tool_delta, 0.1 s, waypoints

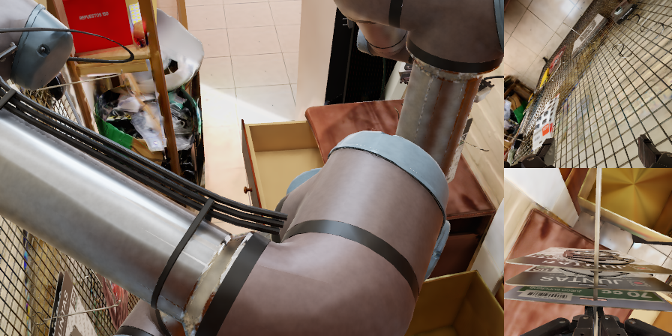R 402 816 974, -6 99 8, -80 0 -60, 5. L -412 470 605, -36 88 32, -66 0 -75, 88. Camera 1075, 0 70 71, 100 0 0

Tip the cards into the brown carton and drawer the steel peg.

R606537503501500512495
